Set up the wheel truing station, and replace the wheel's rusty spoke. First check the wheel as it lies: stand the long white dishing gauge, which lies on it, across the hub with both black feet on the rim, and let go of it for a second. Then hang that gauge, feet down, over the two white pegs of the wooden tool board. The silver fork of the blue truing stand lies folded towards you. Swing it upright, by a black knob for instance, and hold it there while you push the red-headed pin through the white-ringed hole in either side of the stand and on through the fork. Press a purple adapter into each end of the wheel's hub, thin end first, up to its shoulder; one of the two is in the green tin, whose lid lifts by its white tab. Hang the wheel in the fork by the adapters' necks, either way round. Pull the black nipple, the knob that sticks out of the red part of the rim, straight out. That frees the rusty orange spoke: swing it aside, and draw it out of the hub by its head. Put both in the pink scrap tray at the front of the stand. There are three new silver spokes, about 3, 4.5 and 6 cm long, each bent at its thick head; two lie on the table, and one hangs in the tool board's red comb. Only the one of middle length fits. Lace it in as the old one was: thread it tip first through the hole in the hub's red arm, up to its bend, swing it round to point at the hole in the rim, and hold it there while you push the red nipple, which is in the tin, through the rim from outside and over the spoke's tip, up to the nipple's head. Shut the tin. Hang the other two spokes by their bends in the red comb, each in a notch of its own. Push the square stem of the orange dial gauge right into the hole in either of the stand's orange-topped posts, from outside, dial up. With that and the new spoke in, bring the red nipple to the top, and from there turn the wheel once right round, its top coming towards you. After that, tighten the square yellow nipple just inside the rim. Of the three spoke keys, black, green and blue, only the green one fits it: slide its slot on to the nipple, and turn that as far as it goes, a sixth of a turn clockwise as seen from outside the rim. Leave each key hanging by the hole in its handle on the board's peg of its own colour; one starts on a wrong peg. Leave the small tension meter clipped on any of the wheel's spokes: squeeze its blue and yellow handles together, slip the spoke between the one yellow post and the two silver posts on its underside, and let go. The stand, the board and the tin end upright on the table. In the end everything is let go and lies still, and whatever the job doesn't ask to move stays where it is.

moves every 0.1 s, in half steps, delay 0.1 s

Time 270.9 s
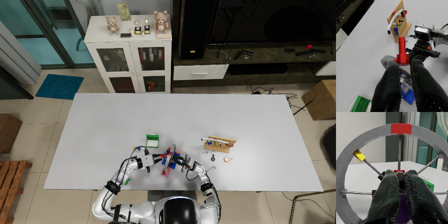C561 R508754317411473537538500592009e562758256 L495720308586538535525528407012e433702252

L501472515518514539490
L498478516518514539490
L498484516520514537490
L500488516520514537490
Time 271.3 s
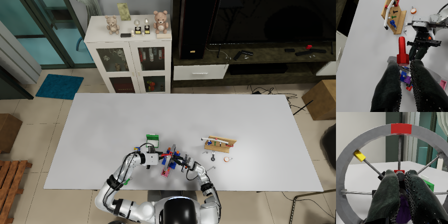C561 R508754317411473537538500592009e562758256 L496714309579554529505542409012e435701259

L502492517520516537490
L502492517518516539490
L500492516518514539490
L500492516520514537490
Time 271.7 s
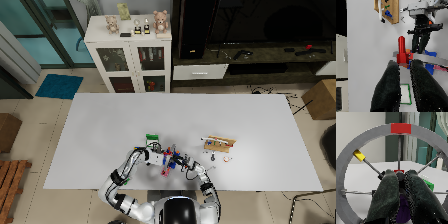C561 R508754317411473537538500592009e562758256 L498712310569567527484551416012e439698266

L502492517520516537490
L504492517520516537490
L504490517520516537490
L502490517520516537490
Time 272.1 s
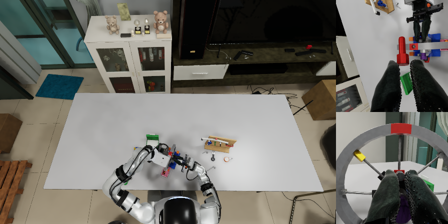C561 R508754317411473537538500592009e562758256 L499711312556578529462555426012e443695271

L503490515520516539490
L505490515520516539490
L505490515520518537490
L504490517520518537490
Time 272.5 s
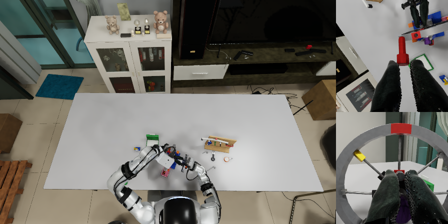C561 R508754317411473537538500592009e562758256 L501709313541585532441552438012e448691274

L504488517520516537490
L505486515520516537490e533462497
L505490515520516537490e530460492
L503496515520516539490
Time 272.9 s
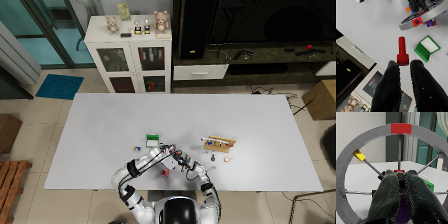C561 R508754317411473537538500592009e562758256 L502707315526588540424544452012e454686276

L505512515516518538490
L504512517520518537490
L504526517520518537490
L507538516522518538490e522480495
